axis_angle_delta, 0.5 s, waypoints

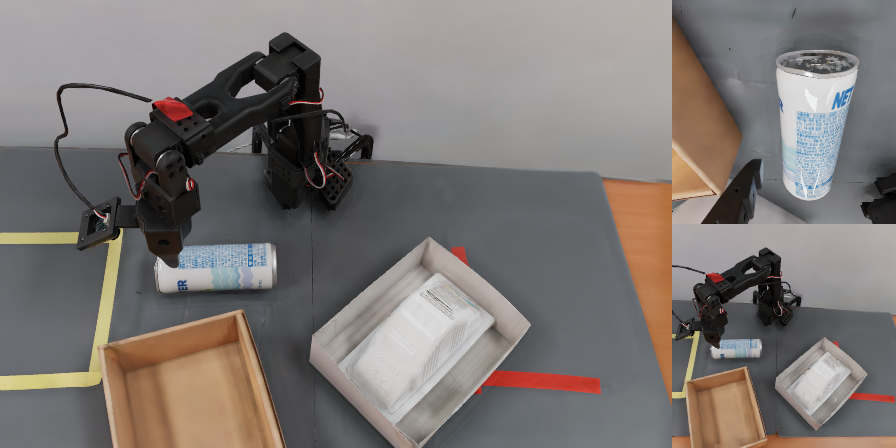R 131 -142 100, 3 0 -100, -100 -4 -3, 72. Camera 492 -42 686, -55 9 -83, 3 100 9

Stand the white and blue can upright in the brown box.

position: 0.3 -0.3 -6.8; rotation: 0.72 0.70 -0.01 10.2; gripper: 7.2
